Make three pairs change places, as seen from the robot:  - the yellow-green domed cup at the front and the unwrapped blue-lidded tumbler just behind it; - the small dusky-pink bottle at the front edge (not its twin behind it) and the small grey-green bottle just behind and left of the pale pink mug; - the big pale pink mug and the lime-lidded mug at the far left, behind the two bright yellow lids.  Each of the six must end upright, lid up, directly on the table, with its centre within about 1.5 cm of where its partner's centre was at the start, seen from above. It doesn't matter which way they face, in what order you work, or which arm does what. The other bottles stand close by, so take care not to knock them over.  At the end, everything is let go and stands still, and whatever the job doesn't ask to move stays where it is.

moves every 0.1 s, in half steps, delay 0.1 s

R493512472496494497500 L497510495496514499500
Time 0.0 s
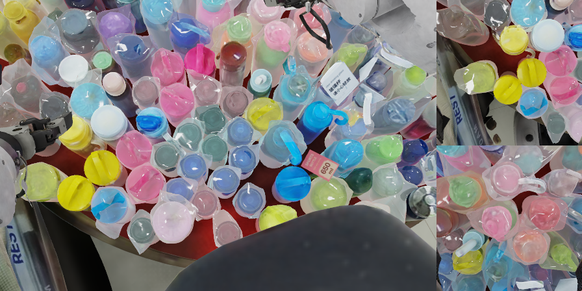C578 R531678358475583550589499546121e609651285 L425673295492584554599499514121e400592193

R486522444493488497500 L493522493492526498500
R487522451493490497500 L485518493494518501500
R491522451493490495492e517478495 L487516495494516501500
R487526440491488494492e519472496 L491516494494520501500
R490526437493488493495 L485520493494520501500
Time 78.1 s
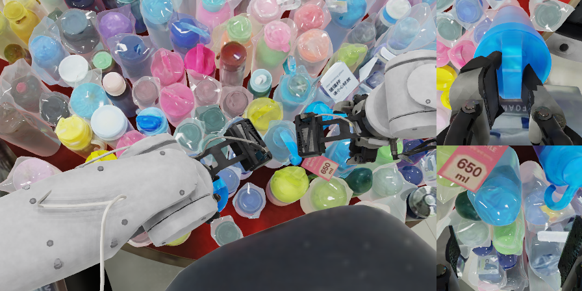C578 R557702297491600502494498600090e632619266 L495683267515599508551499414014e423586229

R530484532499504504500 L559500481
R537482542499506506500 L574500476
R521488527499504504500 L543500486
R520490524499506504500 L543502486e545484511
R527486528 L559506481e560482516
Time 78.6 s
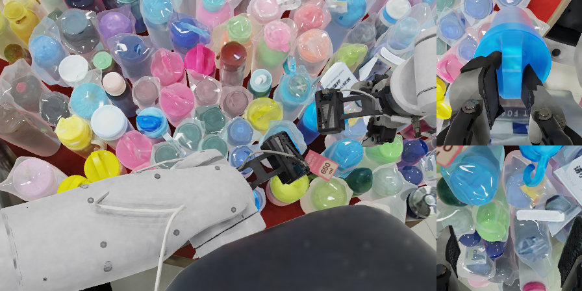C578 R564699304487599502496498600090e636623261 L507683263515599507551499414014e432585235

R532484537499506504500 L568508476
R518490522499504504500 L541504486
R519490520501504504500 L541514486
R522488525 L552526484e562498518
R526486532499506504500e501490494 L564532474e576500519
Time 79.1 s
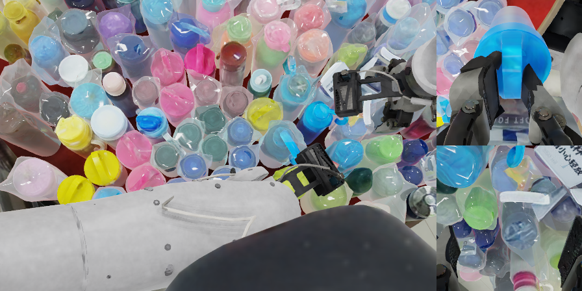C578 R570696310485599501498498600090e638625259 L520686259515599508551499414014e444584239

R525486531499506504500e501488496 L541548488
R525484529 L525562495
R521486527500502502500 L513570496
R520490524500502502500 L506572499
R518490522500504502500 L502576502
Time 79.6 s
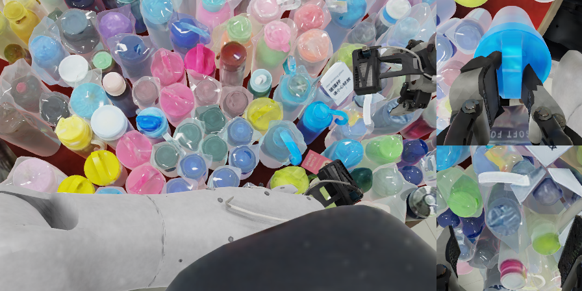C578 R576693317482598501501499600090e638624258 L529699256515599508550499414014e457589245

R515490519 L500576502
R510492514 L498546500
R508492512502502502500 L498546500
R510492512 L501556504
R511494514e496482499 L498558500e503556525
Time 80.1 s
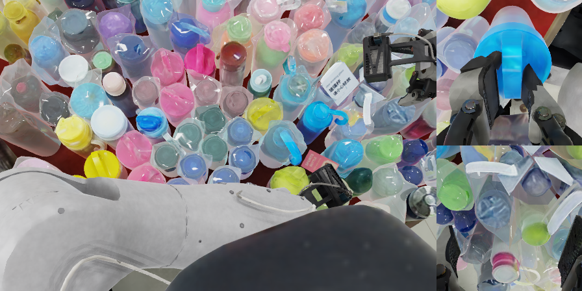C578 R579691320481598501503499600090e638623258 L529714257515599508550499414014e462598250

R506496509e496478501 L500536500e492548521
R509494508 L502530498
R507494507 L502530502
R507496507500502502500 L500530502
R505498505 L500524500e492534511
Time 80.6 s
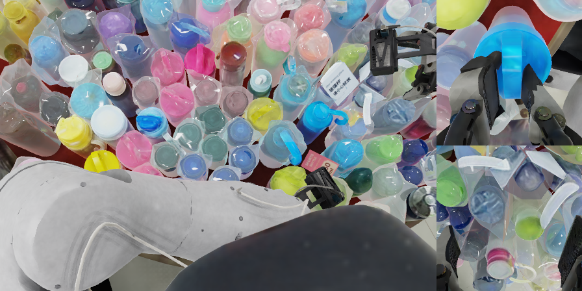C578 R580690322480598502504499600090e638621258 L529724257515599508551499414014e462607254

R503498505 L500516500e486534510
Re496486501 L502512498
Re496484501 L504510501
R504498503 L500512500
R504498503 L500514500e493524505
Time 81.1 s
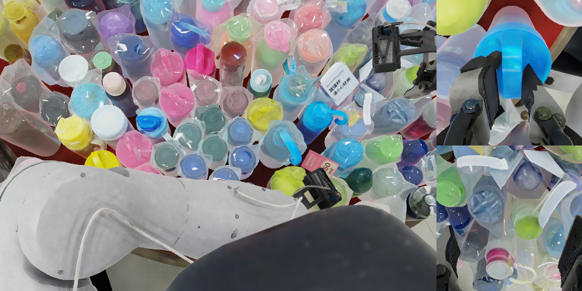C578 R581690323479598502504499600090e637619258 L529727258515599507551499414014e461612256

R504498503 L500514500e493526507
L502510498
L502504500
hold
hold
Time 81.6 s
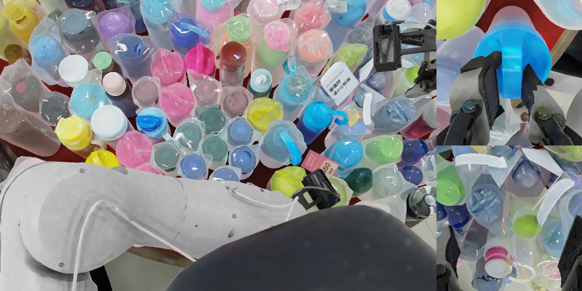C578 R581690323479598502504499600090e637619258 L529729258515599507550499414014e460615256

hold
hold
hold
L500500500500498500522
L500500500500498500522
L500500498500500500517
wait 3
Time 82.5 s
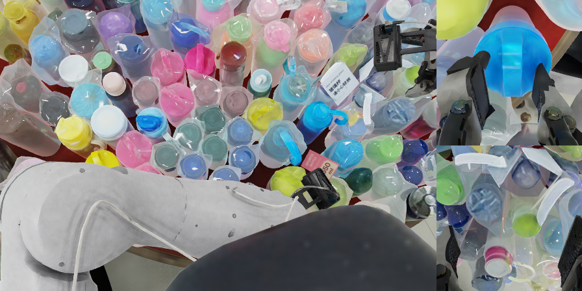C578 R581690323479598502504499600090e637619258 L529729258515599508551499414034e460615256

hold
L500484498
L500466498
L495440503
L493422507
L471408515500500500508
L447404520502500500508e427434466
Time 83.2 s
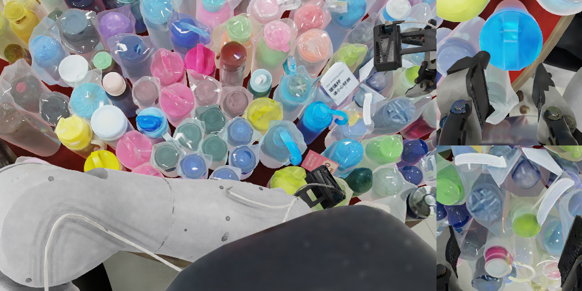C578 R581690323479598502504499600090e637619258 L527717257515599507551498414035e455607253

L425414530502498500515e413438455
L415424530502500498511
L406430535502498500516
L404432532502498500511
L406432535504498501516
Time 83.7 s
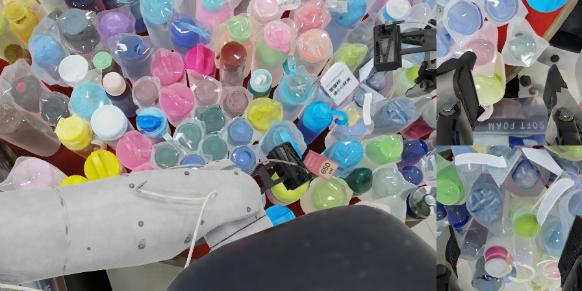C578 R581690323479598502504499600090e637619258 L510698263515599506551498414054e436593243

L406432533502498500511
L406432533502498500516
L404432534502498500511
L442458524502496500507
L479486514
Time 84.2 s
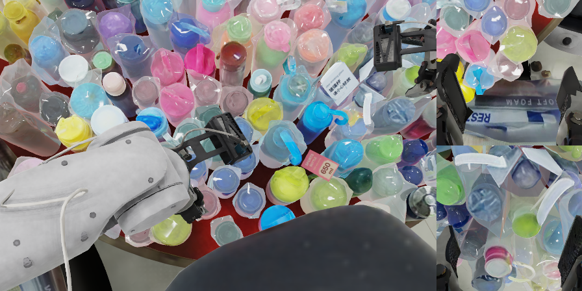C578 R581690323479598502504499600090e637619258 L486680270515599507550498414078e418587225

L496500501
hold
hold
hold
hold
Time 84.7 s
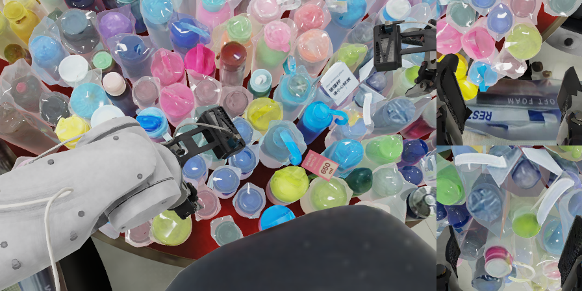C578 R581690323479598502504499600090e637619258 L484680271515599507551499414079e417587224

hold
hold
hold
hold
hold
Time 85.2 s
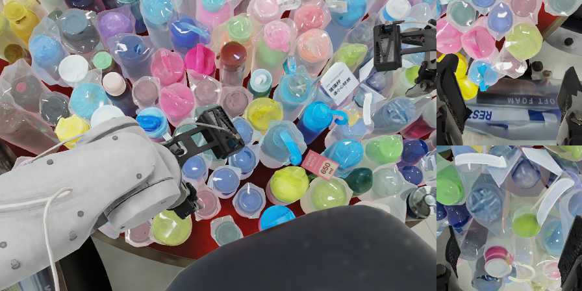C578 R581690323479598502504499600090e637619258 L484679271515599507551499414079e417587223

hold
hold
hold
hold
hold
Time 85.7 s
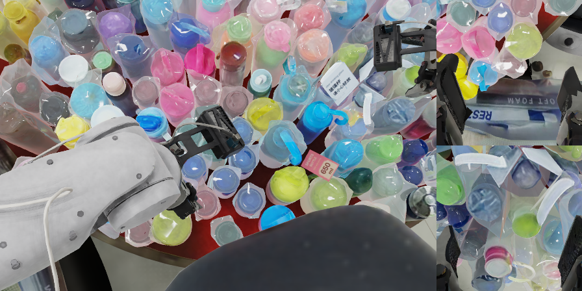C578 R581690323479598502504499600090e637619258 L484679271515599507552499414079e417587223

done
